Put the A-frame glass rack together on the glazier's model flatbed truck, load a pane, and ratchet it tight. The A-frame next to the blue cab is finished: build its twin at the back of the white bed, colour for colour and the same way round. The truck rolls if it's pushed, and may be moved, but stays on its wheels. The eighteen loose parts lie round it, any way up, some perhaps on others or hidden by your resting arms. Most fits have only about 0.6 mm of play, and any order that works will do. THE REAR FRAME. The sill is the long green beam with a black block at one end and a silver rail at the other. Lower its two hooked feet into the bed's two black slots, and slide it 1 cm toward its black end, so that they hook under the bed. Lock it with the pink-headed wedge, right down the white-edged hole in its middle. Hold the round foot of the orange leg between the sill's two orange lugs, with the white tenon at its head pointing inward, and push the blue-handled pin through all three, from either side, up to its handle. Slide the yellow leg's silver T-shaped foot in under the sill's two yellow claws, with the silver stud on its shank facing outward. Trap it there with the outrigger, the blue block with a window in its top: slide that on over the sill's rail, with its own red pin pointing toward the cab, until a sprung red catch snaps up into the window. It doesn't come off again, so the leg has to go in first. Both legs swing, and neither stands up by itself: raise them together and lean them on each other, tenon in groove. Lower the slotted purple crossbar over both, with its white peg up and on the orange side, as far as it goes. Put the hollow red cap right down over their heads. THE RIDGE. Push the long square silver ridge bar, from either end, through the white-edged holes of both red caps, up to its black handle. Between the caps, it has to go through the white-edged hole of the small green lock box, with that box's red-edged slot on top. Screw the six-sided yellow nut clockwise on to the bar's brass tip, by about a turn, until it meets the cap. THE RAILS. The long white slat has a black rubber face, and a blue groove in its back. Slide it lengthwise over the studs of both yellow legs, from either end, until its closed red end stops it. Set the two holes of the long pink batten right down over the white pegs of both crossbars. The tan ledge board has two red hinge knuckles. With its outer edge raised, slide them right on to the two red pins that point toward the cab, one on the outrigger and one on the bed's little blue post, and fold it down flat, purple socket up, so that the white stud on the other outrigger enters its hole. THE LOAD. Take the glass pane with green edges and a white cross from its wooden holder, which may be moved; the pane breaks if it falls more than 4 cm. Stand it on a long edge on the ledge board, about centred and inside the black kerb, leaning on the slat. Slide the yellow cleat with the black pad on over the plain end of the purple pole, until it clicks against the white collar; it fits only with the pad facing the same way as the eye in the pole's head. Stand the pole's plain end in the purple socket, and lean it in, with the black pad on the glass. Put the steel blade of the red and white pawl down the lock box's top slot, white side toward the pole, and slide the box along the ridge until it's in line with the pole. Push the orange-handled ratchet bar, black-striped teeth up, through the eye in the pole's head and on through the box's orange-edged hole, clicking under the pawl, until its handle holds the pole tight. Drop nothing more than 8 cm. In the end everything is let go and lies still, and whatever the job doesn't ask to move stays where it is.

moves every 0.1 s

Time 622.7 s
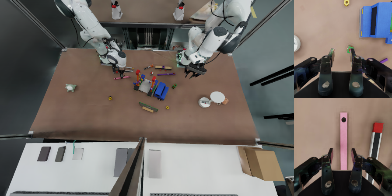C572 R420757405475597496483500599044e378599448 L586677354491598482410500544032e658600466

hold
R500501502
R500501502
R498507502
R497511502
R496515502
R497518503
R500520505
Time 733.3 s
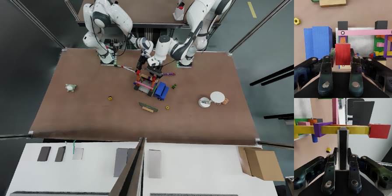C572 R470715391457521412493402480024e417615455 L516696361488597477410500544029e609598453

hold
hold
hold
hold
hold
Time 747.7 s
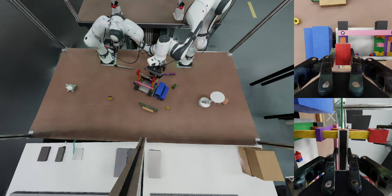C572 R510715372460520411493402481024e436642451 L516696361488597477410500544029e609598453

R512498495
R511498496
R511498496
R511497496
R511497496
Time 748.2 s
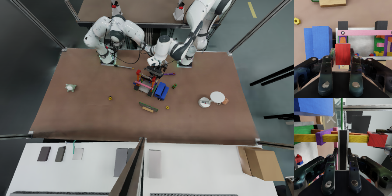C572 R512715371459520411493402481024e437644451 L516696361488597477410500544029e609598453

R511496496
R510496497
R509496497
R509496497
R509496497
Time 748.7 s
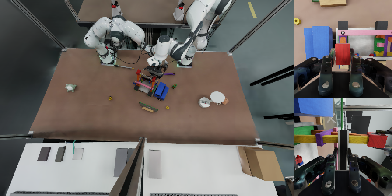C572 R512715371459520411493402481024e438645451 L516696361489597477410500544029e609598453

R509496497
R509496497
R509496497
R509496497
R509496497
R509496497
R511496497
R512496496
R514495496
R515495495
R516494495
R517494495
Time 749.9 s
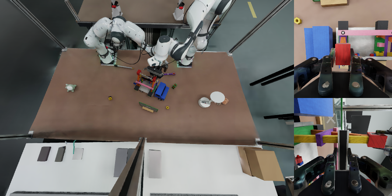C572 R513715370458520411493402481024e438646451 L517696361489597477410501544029e609598453

R515494496 L498500501
R515494496499498498490 L497500502
R514494496499497498490 L497500502
R514494497499497498490 L496500502
R514494497500497498490 L496500502
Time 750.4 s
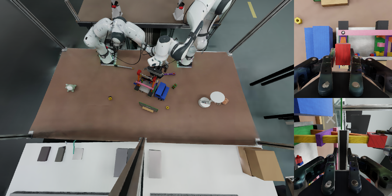C572 R514715370458519412493402482024e439648451 L517696361490597477410501544029e609598452

R514494497500497498490 L496500502
R514494497500497498490 L496500502
R514494497500497498490 L496500502
R514494497500497498490 L496500502
R514494497500497498490 L496500502
R514494497500497498490 L496500502
R514494497500497498490 L496500502
R511495497500497498490 L497500502
R508496498500498499490 L497500502
R505497499 L497500501
R503498500500499500490 L498500501
R502499500 L498500501
R502499500 L498500501
R502499500 L498500501
R502499500 L498500501
R502499500 L498500501
R502499500500500499516 L498500501500500501520
R502499500500500499516 L498500501500500501520
R502499500500500499516 L498500501500500501520
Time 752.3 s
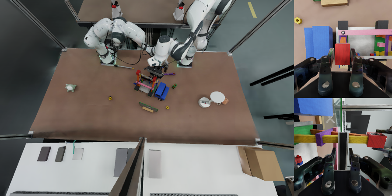C572 R514715370458519411494402482030e439648451 L517696361490597477410501544034e609598452

R501499499500500499509 L498500501500500501514
R498501497
R496502495 L501499497
R496503495 L501499497
R497503497 L502499498
